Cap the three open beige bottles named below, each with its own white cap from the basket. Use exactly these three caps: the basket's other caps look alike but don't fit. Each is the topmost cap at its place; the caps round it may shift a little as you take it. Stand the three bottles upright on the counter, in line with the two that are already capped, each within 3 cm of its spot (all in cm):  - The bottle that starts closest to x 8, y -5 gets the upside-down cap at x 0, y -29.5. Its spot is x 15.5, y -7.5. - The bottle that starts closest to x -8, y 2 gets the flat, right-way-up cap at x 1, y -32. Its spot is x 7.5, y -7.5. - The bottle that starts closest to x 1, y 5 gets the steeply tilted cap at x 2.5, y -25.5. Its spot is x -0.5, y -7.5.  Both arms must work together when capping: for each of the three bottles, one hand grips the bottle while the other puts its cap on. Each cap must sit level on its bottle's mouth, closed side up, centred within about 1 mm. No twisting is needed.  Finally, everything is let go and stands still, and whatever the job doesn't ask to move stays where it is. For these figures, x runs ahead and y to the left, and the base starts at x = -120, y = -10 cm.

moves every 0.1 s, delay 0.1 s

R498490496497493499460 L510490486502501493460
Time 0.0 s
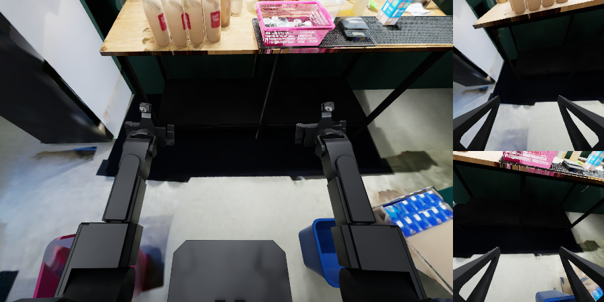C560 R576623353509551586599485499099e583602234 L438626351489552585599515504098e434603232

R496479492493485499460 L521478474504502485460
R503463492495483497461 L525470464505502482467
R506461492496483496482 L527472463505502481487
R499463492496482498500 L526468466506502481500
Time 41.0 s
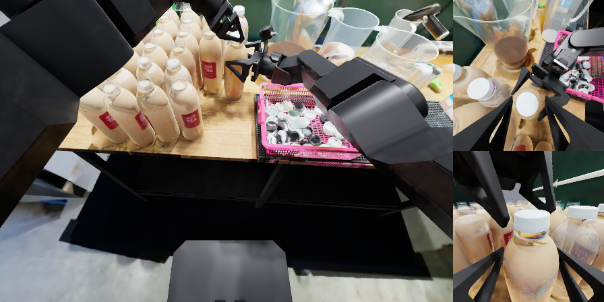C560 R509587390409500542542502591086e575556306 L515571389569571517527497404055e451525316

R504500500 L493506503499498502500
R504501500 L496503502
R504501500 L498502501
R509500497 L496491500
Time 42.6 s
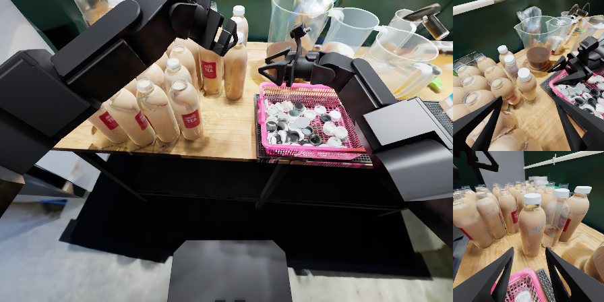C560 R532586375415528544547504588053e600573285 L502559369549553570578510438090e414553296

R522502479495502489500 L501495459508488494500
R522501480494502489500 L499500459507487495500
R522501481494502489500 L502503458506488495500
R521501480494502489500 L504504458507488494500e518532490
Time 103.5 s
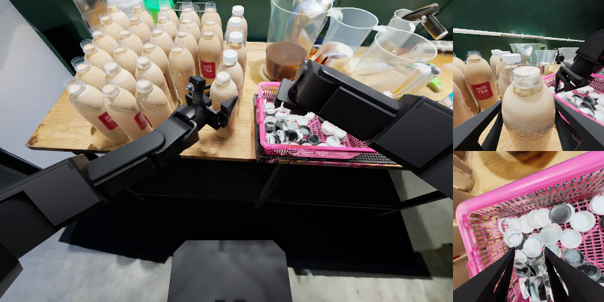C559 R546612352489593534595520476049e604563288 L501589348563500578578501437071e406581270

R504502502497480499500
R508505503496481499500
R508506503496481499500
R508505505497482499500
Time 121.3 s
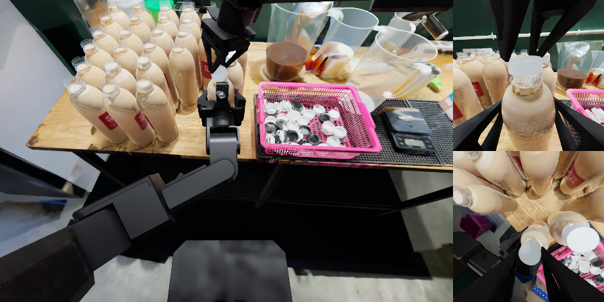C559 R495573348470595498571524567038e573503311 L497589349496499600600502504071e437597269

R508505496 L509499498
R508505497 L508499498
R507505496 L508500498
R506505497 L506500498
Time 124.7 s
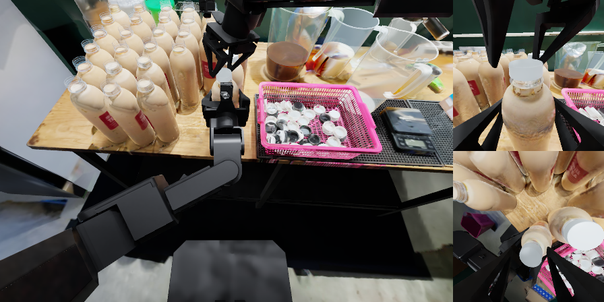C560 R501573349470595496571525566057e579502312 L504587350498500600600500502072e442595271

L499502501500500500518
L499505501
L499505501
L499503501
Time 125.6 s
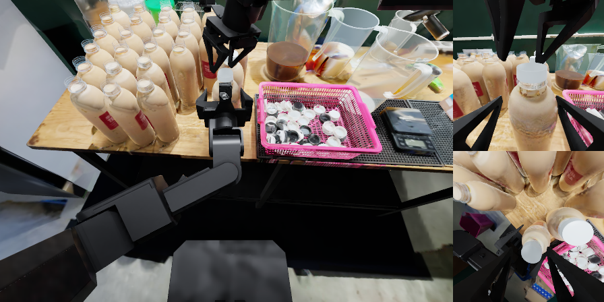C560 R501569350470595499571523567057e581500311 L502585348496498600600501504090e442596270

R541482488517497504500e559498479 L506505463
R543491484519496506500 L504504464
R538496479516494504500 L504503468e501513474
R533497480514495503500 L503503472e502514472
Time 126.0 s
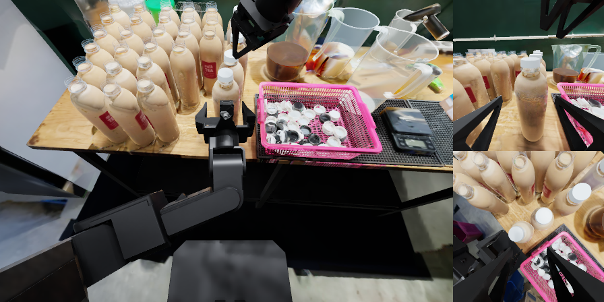C560 R516560350463590523569510572057e599498303 L503586336497498600600502503090e441598265

R523500484510496501500 L501505479
R516502485506497501500 L502500486
R507502490503498500500e512506493 L502498492
R504503491e507506497 L503501494
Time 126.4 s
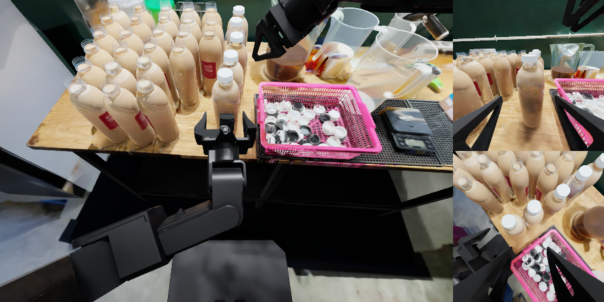C560 R524559347460585535567501575057e610498297 L503586329498498600600502503090e440601259

R500504493 L503501496
R500504494 L503501497
R500505494 L502501496
R500505494 L501501497
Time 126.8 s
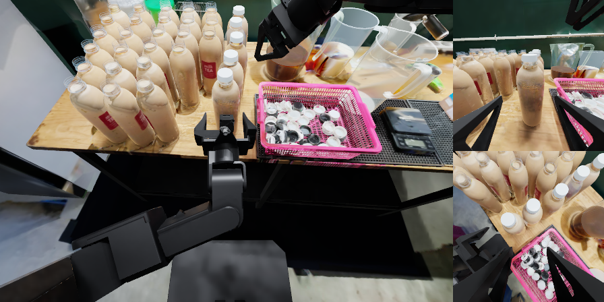C560 R525558347461585536566499575057e611498296 L503587329498499600600501502090e440601258

R501505495 L501500498
R501504497
R501502499
R500501500
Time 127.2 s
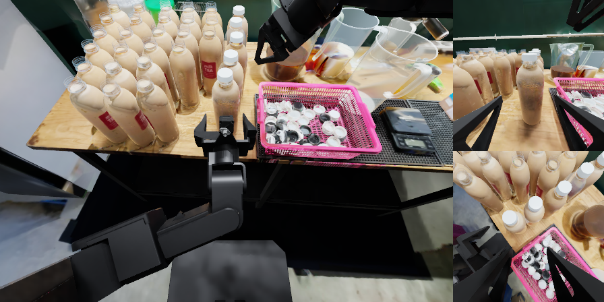C560 R525559346460585535566500575057e611499296 L503587328498499600600501502090e440602258

hold
hold
hold
hold
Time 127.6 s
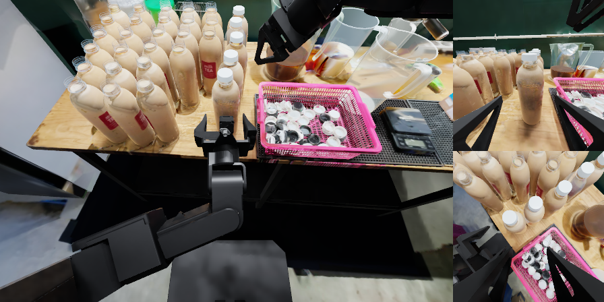C560 R525559346460585534566500575057e611499296 L503587328498499600600501502090e440602257

hold
hold
hold
hold
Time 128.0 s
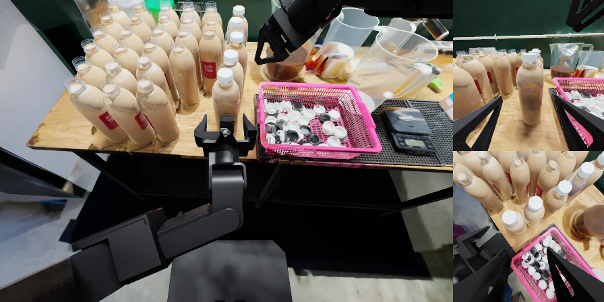C560 R525559346460585534566500575057e611499296 L503587328498499600600501502090e440602257

hold
hold
hold
hold
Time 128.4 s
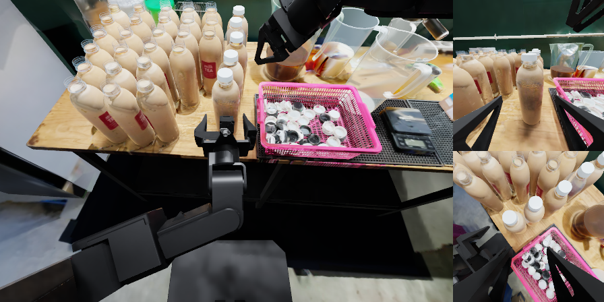C560 R525559346460585534566500575057e611499296 L503587328498499600600501502090e440602257

done
